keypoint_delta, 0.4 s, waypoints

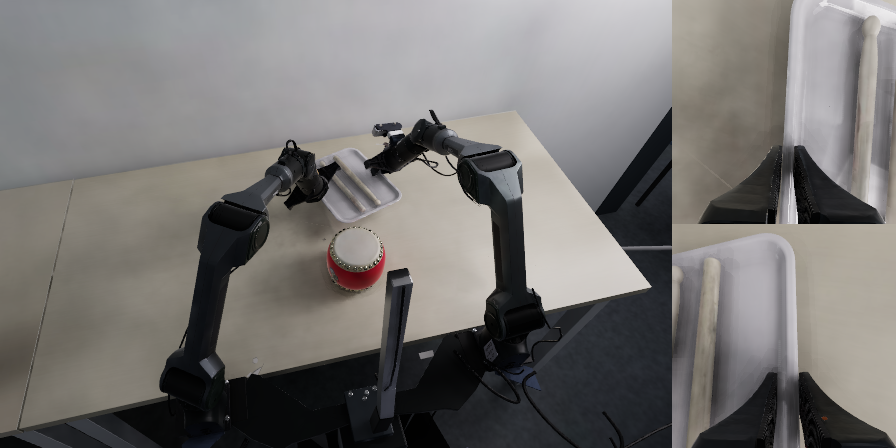R 114 836 863, -45 84 32, 84 27 46, 14. L -51 829 767, 16 90 41, 78 -37 51, 7. Camera 895, 0 78 63, 100 0 0

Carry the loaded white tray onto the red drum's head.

R500426488508496521485488508 L497427490496497507507492516
